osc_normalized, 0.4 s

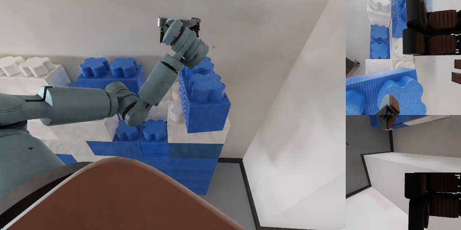R 385 -329 975, 50 5 -87, -87 9 -49, 144, tips -80 -43 124, -125 -203 92, -100 -217 87, -14 -81 61, 5 -92 52. L 607 404 1214, -6 -6 -100, 56 83 -8, 122, tips -78 55 118, -106 189 104, -83 205 98, -12 83 61, 8 92 53. Base. Head 36 45. Camera 48 33 1490, 57 43 -70, 59 -81 -1

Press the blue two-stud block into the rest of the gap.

[0.000, 0.000, 0.000, 0.000, 0.000, 0.000, -1.00, 0.000, 0.000, 0.000, 0.000, 0.000, 0.000, 0.000, 0.000, 0.000, 0.000, 0.000, 0.000, 0.000, 0.000, 0.000, 0.000, 0.000, 0.000, 0.000, 0.000, 0.000, -0.68, 0.000, 0.000, 0.000, 0.000, 0.000, 0.000, 0.000, 0.000, 0.000, 0.000, 0.000, 0.000, 0.000, 0.000, 0.000, -0.030, -0.035, -0.064, 0.000, 0.000]
